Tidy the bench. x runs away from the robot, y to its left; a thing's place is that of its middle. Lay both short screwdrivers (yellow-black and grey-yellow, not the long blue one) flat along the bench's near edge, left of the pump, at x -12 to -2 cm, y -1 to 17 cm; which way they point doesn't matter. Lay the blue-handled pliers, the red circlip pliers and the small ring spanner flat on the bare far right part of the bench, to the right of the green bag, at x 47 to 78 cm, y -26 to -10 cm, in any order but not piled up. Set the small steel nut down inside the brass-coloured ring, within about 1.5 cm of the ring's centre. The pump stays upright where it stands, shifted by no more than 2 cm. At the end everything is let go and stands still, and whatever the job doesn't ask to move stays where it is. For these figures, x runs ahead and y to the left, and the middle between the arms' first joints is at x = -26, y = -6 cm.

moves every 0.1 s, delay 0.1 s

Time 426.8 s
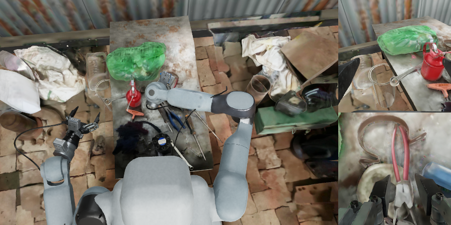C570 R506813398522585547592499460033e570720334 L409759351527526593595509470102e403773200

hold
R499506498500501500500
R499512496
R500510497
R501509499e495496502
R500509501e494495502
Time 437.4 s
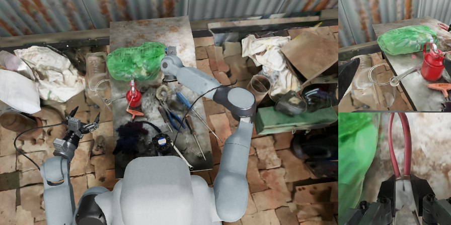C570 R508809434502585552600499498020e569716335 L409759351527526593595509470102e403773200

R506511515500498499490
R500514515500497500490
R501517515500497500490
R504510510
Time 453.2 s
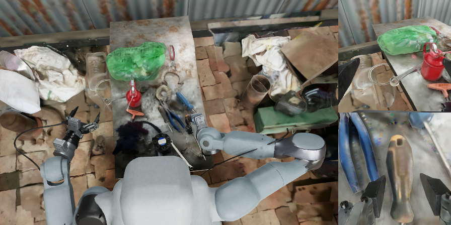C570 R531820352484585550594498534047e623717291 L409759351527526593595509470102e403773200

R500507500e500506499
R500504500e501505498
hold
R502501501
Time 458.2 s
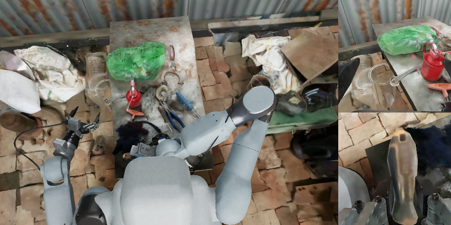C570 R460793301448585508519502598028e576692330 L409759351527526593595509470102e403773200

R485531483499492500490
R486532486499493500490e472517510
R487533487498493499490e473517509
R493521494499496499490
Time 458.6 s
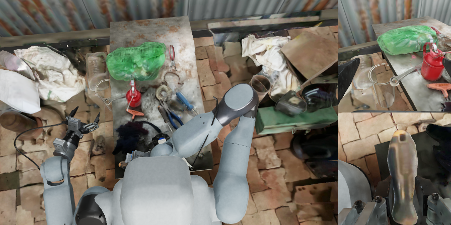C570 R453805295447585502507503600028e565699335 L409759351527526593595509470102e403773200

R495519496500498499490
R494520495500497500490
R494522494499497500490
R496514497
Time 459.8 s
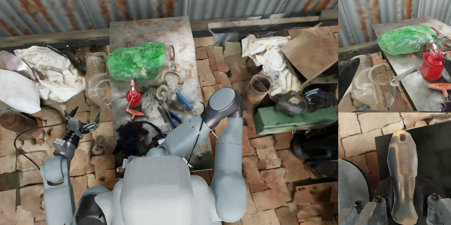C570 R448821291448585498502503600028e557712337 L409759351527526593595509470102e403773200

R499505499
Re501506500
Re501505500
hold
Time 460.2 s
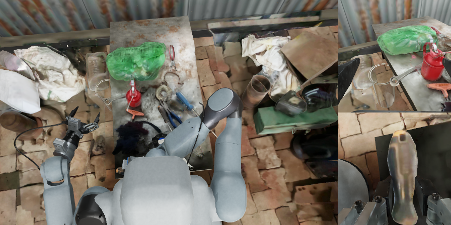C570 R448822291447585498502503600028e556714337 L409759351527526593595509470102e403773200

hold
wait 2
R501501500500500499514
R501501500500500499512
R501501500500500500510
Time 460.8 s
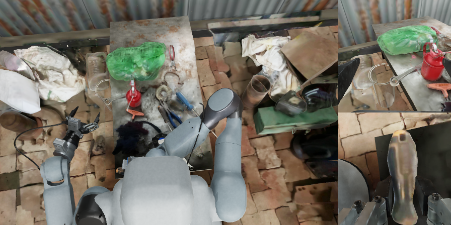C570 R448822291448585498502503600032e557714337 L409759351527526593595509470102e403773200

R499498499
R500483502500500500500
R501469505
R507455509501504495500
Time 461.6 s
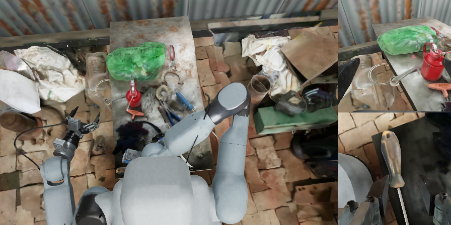C570 R459803295462593502517504598038e560695335 L409759351527526593595509470102e403773200

R530476504501509492500e510455485
R532482502499509493500e512459484
R532483504500509493500
R534487504499510493500
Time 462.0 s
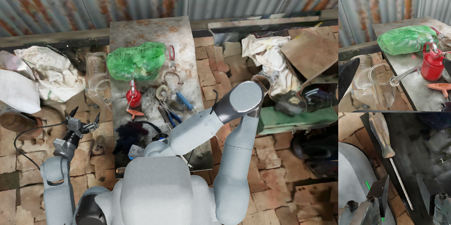C570 R474794295475597505531503595038e564678329 L409759351527526593595509470102e403773200

R534489504499510494500
R535492506499510495500
R536495505499510496500e508435454
R536500508500510496500
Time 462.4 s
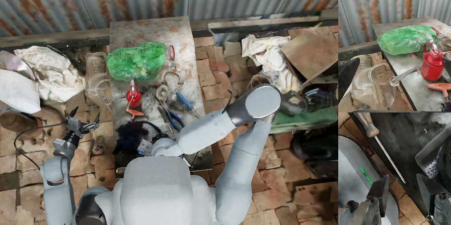C570 R488790296484599505545503589038e573668322 L409759351527526593595509470102e403773200

R541503515502510495500e513466466
R537510512500510497500e524499487
R533513511499510498500
R530518510500510498500
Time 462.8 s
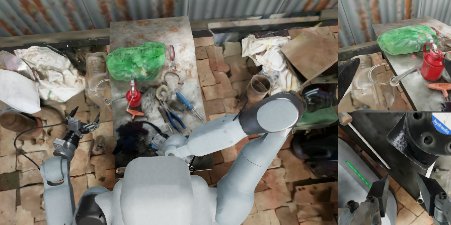C570 R504793301490599507559501581038e578655309 L409759351527526593595509470102e403773200

R528521510500510499500
R527524507499509499500
R526526507500508500500
R516516502500505500500
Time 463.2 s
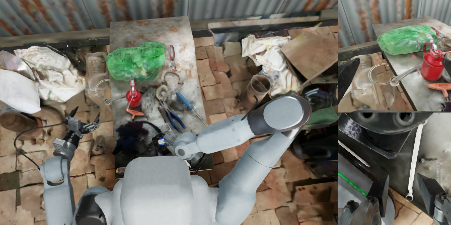C570 R514800306491599509567499574038e585660310 L409759351527526593595509470102e403773200

R513515499499504500500
R511517502500504500500
R513518501500505500500
R508511502
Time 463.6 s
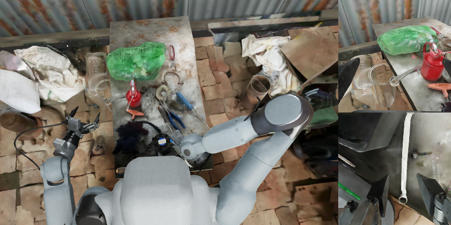C570 R519807306492599510572499570038e589665312 L409759351527526593595509470102e403773200

R506509501500502500500
R504509501
R505510501500502500500
R504508502
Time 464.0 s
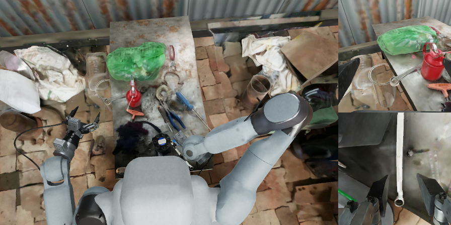C570 R522811307492599510573499568038e590668313 L409759351527526593595509470102e403773200

R503506502500502500500
R503506502e506510502
R503506502e507511502
R503507501500502500500
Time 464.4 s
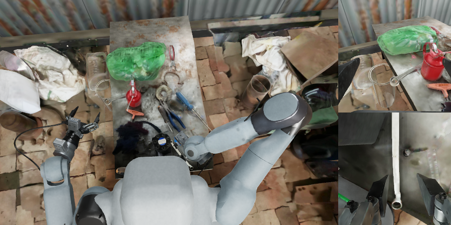C570 R523814307492599510575499566038e591671314 L409759351527526593595509470102e403773200

R502504501
R501501501
R500500502
hold
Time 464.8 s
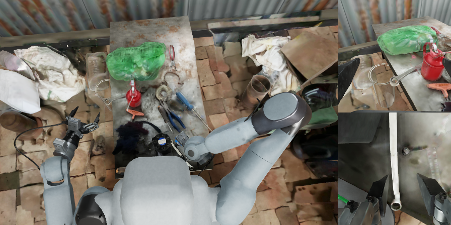C570 R524815307492599510576499565038e591673315 L409759351527526593595509470102e403773200

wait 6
R498506497500501500486
R497512495500502500486
R497510494500501500489
R499509495
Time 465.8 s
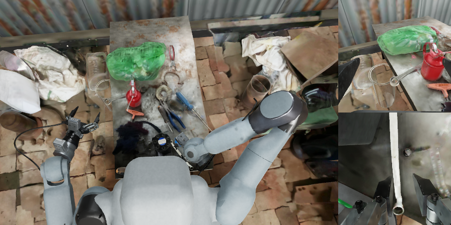C570 R523818306492599511577499564026e590675317 L409759351527526593595509470102e403773200

R500509494
R501509493
R500507494
R500505496
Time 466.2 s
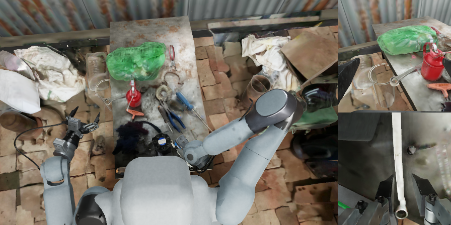C570 R523821305492599511577499563024e589679320 L409759351527526593595509470102e403773200

R500506496
R500507497
R501506496
R500503498
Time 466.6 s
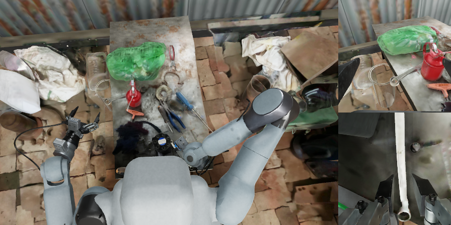C570 R523824304492599511577499563024e587681322 L409759351527526593595509470102e403773200

hold
Re503503500
Re503503499
hold
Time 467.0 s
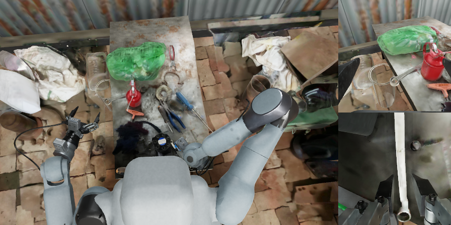C570 R523824303493599511577499563024e587682322 L409759351527526593595509470102e403773200

hold
hold
R500499500500500500476
R500500500500500500476
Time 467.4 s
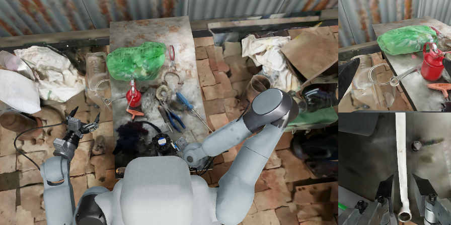C570 R523824303492599511577499564019e588682322 L409759351527526593595509470102e403773200

R500500500500500500486
R500500500500500500492
R500500500500500500492
R500500500500500500492
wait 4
R502491502
R503483504
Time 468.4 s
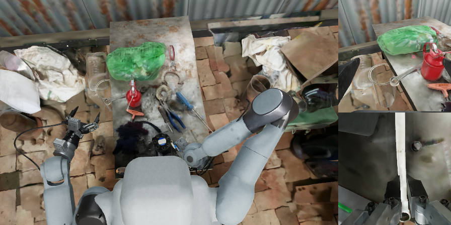C570 R523824303493599511577499564009e589681321 L409759351527526593595509470102e403773200

R503472514500501501492
R504466523500502501492
R503471533502503501492
R502480537503504501492e518492480
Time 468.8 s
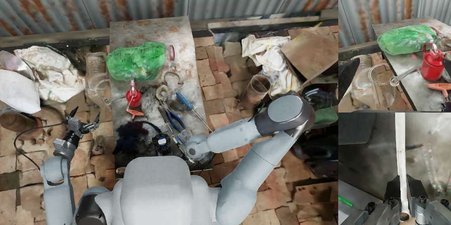C570 R525812311493599510578499562009e596673311 L409759351527526593595509470102e403773200

R502487537502505501492e514499487
R501490538502505501492
R500494539502504501492
R500496539502504501492
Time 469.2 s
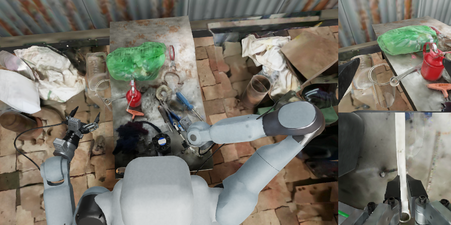C570 R526808323492599513581499558009e600671307 L409759351527526593595509470102e403773200

R500497540502505501492
R500498539502505501492
R499498539501505501492
R499498538501505501492
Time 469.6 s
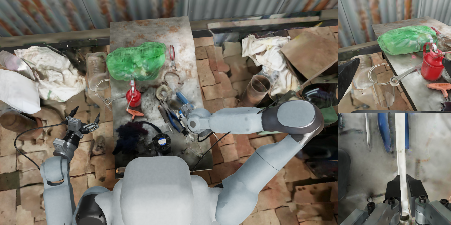C570 R526807338492598515585499553009e599671308 L409759351527526593595509470102e403773200

R499498539502505501492
R499498538502505501492e488496507
R498498538502505501492e486496508
R500498539502506501492
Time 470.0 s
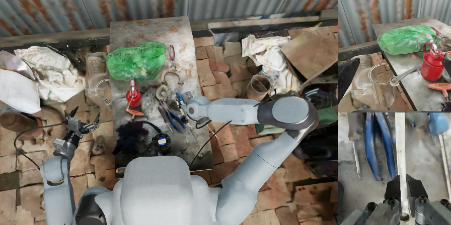C570 R526807353492598518588499547009e596671311 L409759351527526593595509470102e403773200

R500499539502506501492
R499498539502505501492
R498498538502505501492
R498498539502505501492
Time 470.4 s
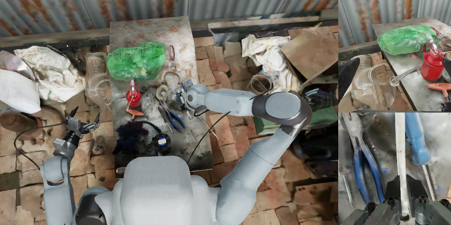C570 R526806368492597521591499541009e592672314 L409759351527526593595509470102e403773200

R497498538502505501492
R497498539502505501492
R497498538502505501492
R498498539502505501492
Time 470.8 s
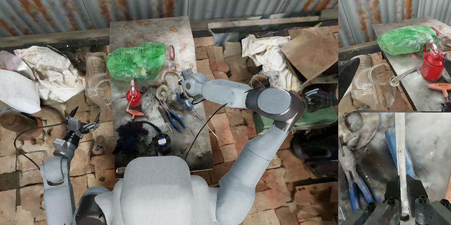C570 R525806382493597524594499534009e587674319 L409759351527526593595509470102e403773200

R498498539502505500492
R497498539502505500492
R497498539502505501492
R498498539502505501492
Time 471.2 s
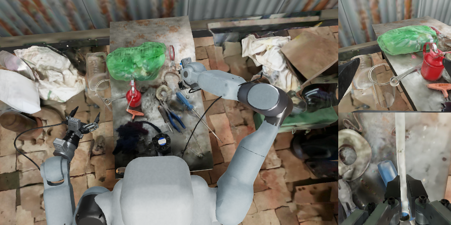C570 R525805397494596526596498528009e581678324 L409759351527526593595509470102e403773200

R498499539502504501492
R496500539502504501492
R498503539502504500492e487523513
R498505539502504500492e487526513
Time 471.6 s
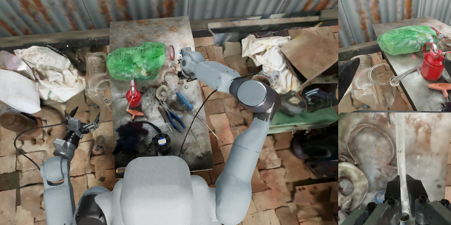C570 R524806412495596529597498523009e574683328 L409759351527526593595509470102e403773200

R498510537502504501492
R497512536502504501492
R499508522
R502510518
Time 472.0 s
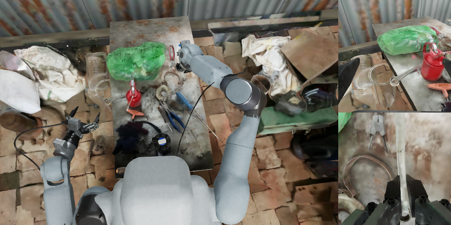C570 R523810425495595531598499518009e567691333 L409759351527526593595509470102e403773200

R502514517501502500492
R501516516e484516506
R501510511
R500508508
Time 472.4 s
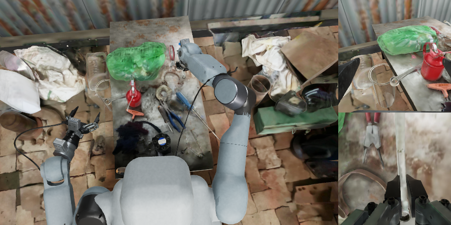C570 R523815430496595531599499516009e560694335 L409759351527526593595509470102e403773200

R500508506e498511502
R500510504e500512502
R500509503e500510502
R499506503e500508501
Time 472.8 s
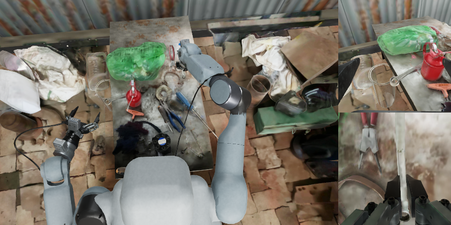C570 R523819432496595532599499516009e557697336 L409759351527526593595509470102e403773200

R499506503
R499506503e501509501
R499507502e502510501
R499504502e503507501
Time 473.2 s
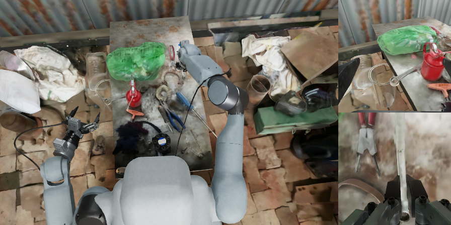C570 R524821433496595532599499516009e555699337 L409759351527526593595509470102e403773200

R498501501e503504500
R498499501e504503500
Re504503500
Re504502500
Re504502500
Re504503500
R499499500500500500528
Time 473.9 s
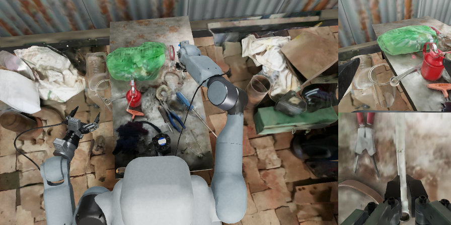C570 R523822433496595532599499516009e555700337 L409759351527526593595509470102e403773200

R499499500500500500528
R499499500500500500522e504502500
R500500500500500500506e505503500
R499492499e506496499
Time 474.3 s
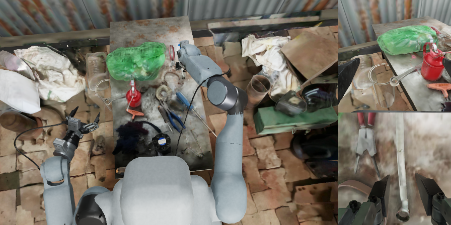C570 R523822433496595532599499516035e555699337 L409759351527526593595509470102e403773200

R500485497
R496473487501499500500e520476493
R492466477502497500500e533472489
R483474468502496502500
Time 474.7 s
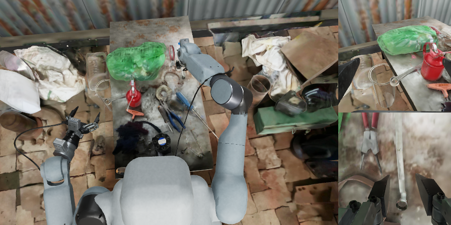C570 R524814431497594533599498516035e559694335 L409759351527526593595509470102e403773200

R479485463502495501500
R481497459502495500500e528491490
R482499460502495501500e530498491
R480502460502494502500
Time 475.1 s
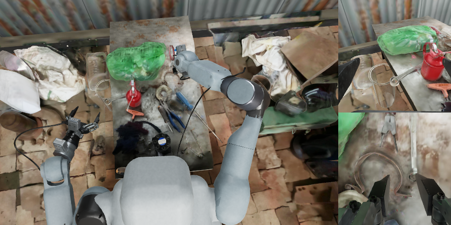C570 R518808420495592538598497521035e570686331 L409759351527526593595509470102e403773200

R481502461502494501500
R483501461503494501500
R484502462503494501500e520503493
R483503461502494501500e520508494
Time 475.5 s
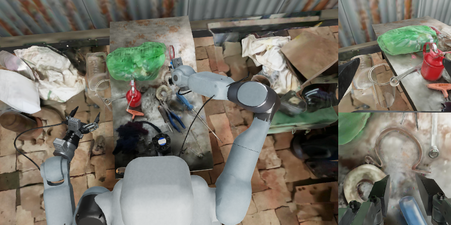C570 R511808407490590542596497528035e577684328 L409759351527526593595509470102e403773200

R482504461502494502500
R482504461502494502500
R484505461502494501500
R484505463502495501500
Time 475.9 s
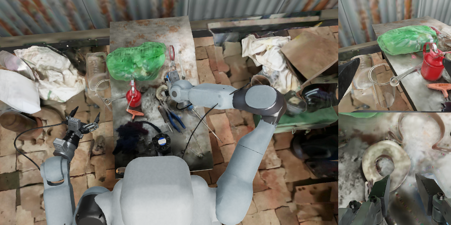C570 R504809393485588545594498535035e582686326 L409759351527526593595509470102e403773200

R485505463502495501500e509511499
R492504476501497500500e509511499
R490505477500497501500
R490503479501497501500
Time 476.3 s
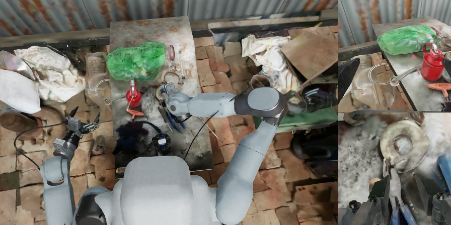C570 R500810383482587546592497540035e584688326 L409759351527526593595509470102e403773200

R490505476501497501500
R494503484
R495504486
R495504488500499500500
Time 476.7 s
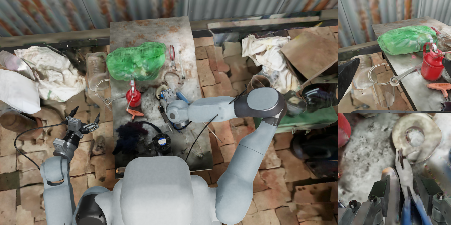C570 R496811377480586548591498542035e584689326 L409759351527526593595509470102e403773200

R494504487
R496503490500498500500
R496502491e502506501
R496503491e502507501
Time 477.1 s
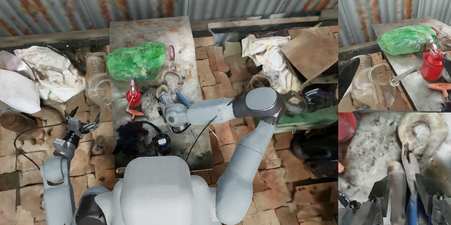C570 R495812373479586548590498543035e583690327 L409759351527526593595509470102e403773200

R496503491
R496502492
R497501494
R498500496
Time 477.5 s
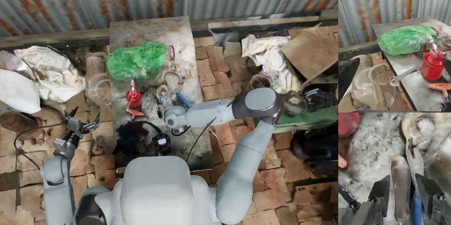C570 R494813371479586547590498543035e583692327 L409759351527526593595509470102e403773200

R499500498
R499500498
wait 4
R500506499501503500500
R501513498501506500500
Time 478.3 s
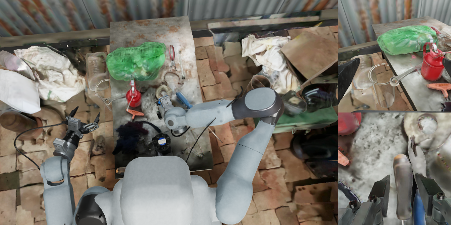C570 R494813370480585548590498542035e583692328 L409759351527526593595509470102e403773200

R500516494499503500500
R501514496
R502511499
R502510500
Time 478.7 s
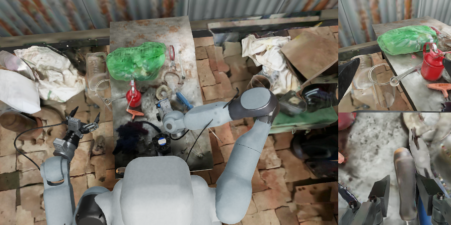C570 R493818368481585548592498539035e581696329 L409759351527526593595509470102e403773200

R502508500
R502508500e502509501
R502508499e501510501
R502508499
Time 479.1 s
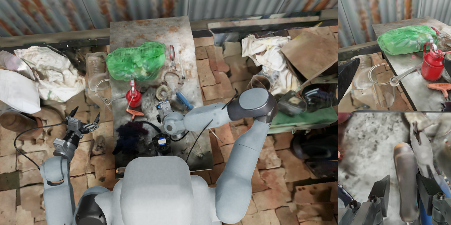C570 R494821368481585548592498540035e581698330 L409759351527526593595509470102e403773200

R502504502
R502503502
R502501502
R502501501
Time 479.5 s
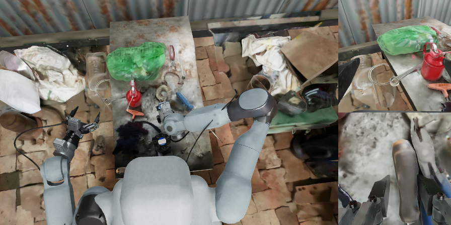C570 R494823367481586548592498539035e581700330 L409759351527526593595509470102e403773200

R502501502
R502501502
hold
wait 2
R500500500500500500465
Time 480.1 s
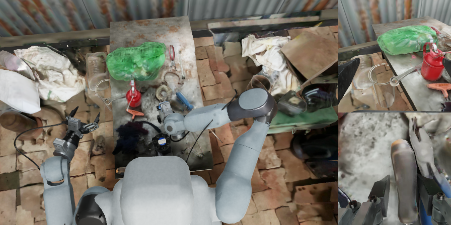C570 R494823368481586548592498539035e581700330 L409759351527526593595509470102e403773200

R500500500500500500465
R500500500500500500476
R500500500500500500476
R500500500500500500476
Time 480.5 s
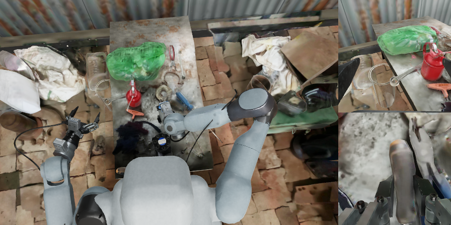C570 R494823368481586548592498539025e581700330 L409759351527526593595509470102e403773200

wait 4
R500498500
R500496500
R500485501
R500475501
R493464500502494501490
R489461497502488501490
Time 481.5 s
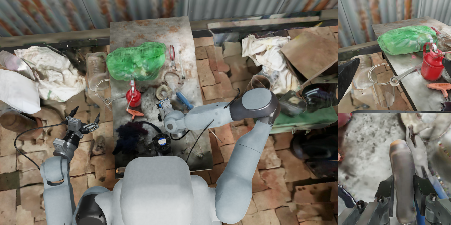C570 R494817368481586548591498540025e583696328 L409759351527526593595509470102e403773200

R481464493502484502490e515487489
R475469491502484502490e510493493
R470478486501483502490
R467482485502482501490
